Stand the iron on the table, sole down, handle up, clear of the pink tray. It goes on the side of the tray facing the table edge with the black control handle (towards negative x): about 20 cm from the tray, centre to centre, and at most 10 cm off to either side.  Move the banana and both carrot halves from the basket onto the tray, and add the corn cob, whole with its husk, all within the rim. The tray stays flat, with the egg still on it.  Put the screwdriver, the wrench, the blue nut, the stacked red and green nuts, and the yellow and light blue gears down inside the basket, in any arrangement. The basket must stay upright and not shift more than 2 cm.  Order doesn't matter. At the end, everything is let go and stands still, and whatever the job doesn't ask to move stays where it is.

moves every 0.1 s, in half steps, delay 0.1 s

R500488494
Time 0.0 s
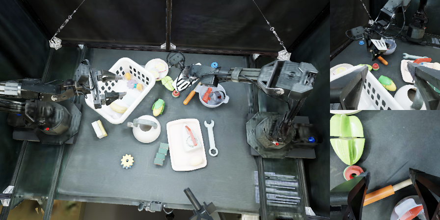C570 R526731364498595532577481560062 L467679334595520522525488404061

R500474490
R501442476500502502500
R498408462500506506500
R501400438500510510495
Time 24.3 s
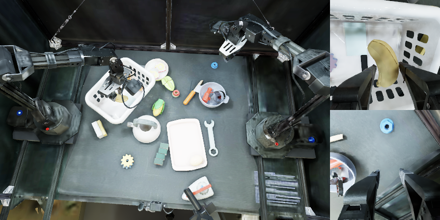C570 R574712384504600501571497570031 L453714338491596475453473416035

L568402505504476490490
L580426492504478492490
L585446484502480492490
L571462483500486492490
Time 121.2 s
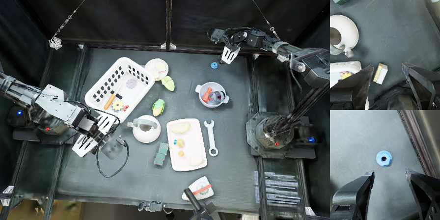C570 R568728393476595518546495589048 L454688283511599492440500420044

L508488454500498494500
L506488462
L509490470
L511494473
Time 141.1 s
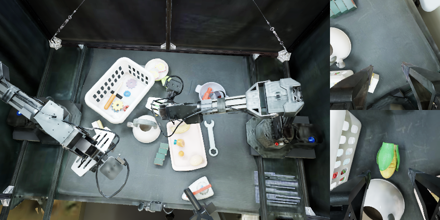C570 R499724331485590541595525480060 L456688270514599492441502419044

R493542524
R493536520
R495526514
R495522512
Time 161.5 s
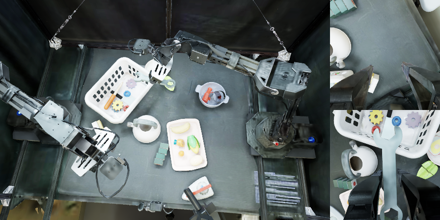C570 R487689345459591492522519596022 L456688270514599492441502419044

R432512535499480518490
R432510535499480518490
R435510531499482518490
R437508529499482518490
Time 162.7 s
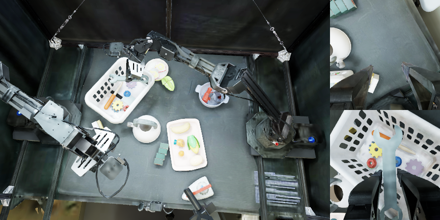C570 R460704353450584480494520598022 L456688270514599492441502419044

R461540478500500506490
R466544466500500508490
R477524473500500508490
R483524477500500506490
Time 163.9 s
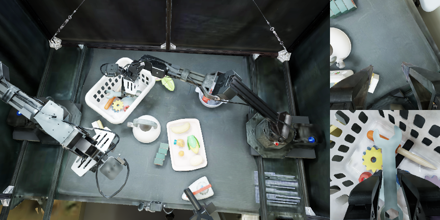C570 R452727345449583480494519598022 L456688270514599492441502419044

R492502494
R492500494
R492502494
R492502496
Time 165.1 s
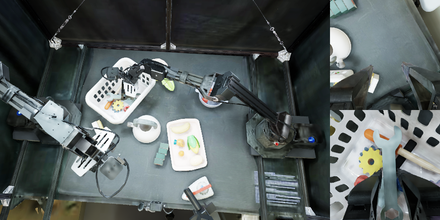C570 R451731344448583479494520598035 L456688270514599492441502419044

R496486502
R498488504
R500488502
R498486504
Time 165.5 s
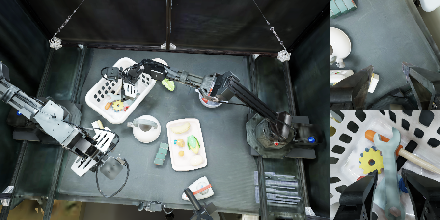C570 R451731344447582479493520598037 L456688270514599492441502419044

R500488504
R500494500
hold
hold
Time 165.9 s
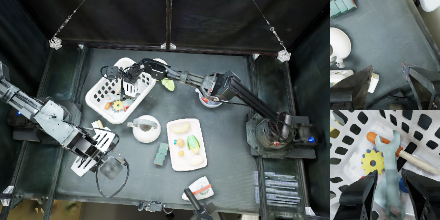C570 R450730344447582479493520598037 L456688270514599492441502419044

hold
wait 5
R504486502
R510478502
R522450505502500498500
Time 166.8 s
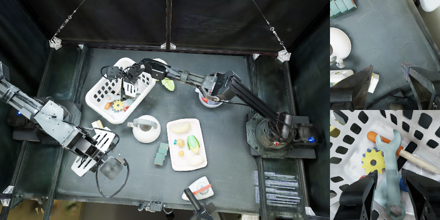C570 R451729344447582479493520598037 L456688270514599492441502419044

R536434508504500494500
R549420510505502486500
R559418515507504478500
R577426512509504472500
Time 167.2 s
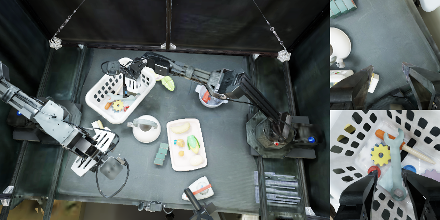C570 R457717343451585481493518598037 L456688270514599492441502419044

R589428512513504471500
R599434509513504471500
R604440505513504471500
R612444503513504469500
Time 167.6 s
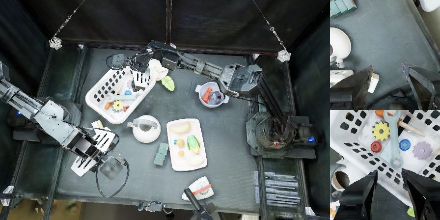C570 R474702344466593488497511599037 L456688270514599492441502419044

R616446502512504467500
R618446500512504465500
R618446498512504465500
R618446496512504465500
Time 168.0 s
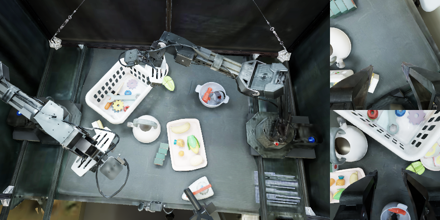C570 R494690344483598496500504600037 L456688270514599492441502419044

R618446496514504465500
R604462495511504469500
R584478494507502478500
R550496496503502486500
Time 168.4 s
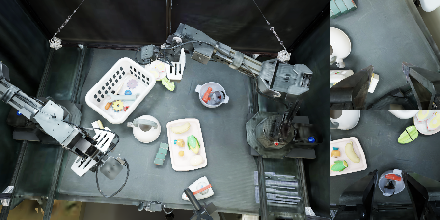C570 R512680343497600503501497600037 L456688270514599492441502419044

R528526499502502490500
R516550501500502492500
R510556502500500494500
R504552504500502494500
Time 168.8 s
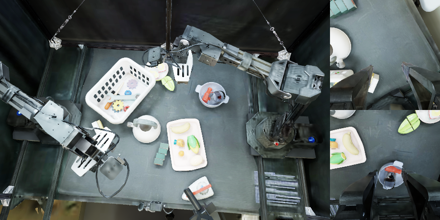C570 R516683342499600504501496600037 L456688270514599492441502419044

R502546504500502494500
R500542504500500494500
R500538504
R500534504
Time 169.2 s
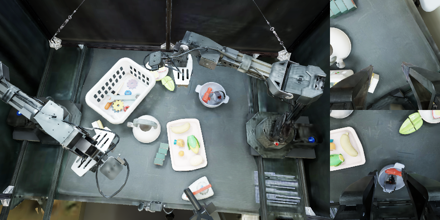C570 R516687342499600504501496600037 L456688270514599492441502419044

R500534506
R500536504500502494500
R500530504
R500526504500502494500
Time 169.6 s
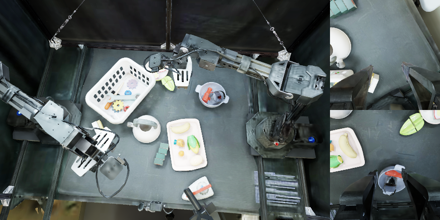C570 R516690343499600504501496600037 L456688270514599492441502419044

R500522504
R502520504500502494500
R502520504500500494500
R500522504500500494500
R500518504
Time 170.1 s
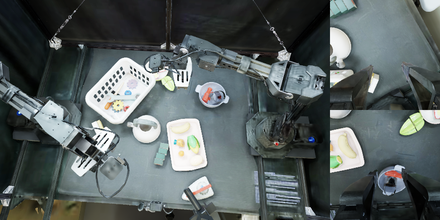C570 R516690343499600505501495600037 L456688270514599492441502419044

R500518502
R500512500
R500506500
R500504500
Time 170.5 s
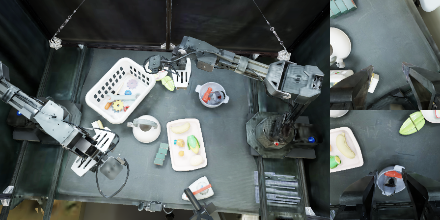C570 R516692343501600504501496600037 L456688270514599492441502419044

hold
hold
hold
hold
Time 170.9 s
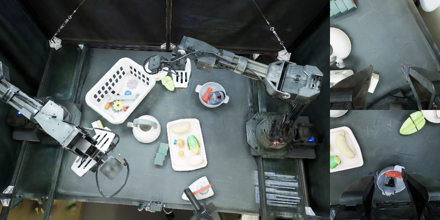C570 R516693343501600504501496600037 L456688270514599492441502419044

hold
hold
hold
hold
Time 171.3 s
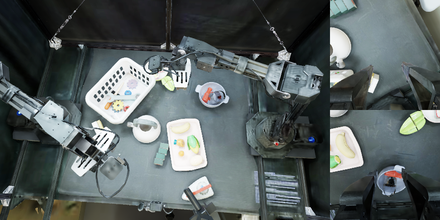C570 R517693343501600504501496600037 L456688270514599492441502419044

hold
hold
hold
hold
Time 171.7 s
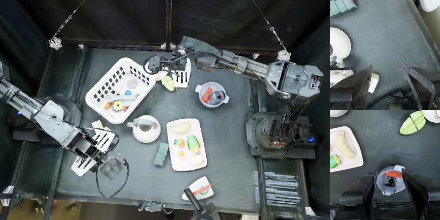C570 R517693343502600504501496600037 L456688270514599492441502419044

done
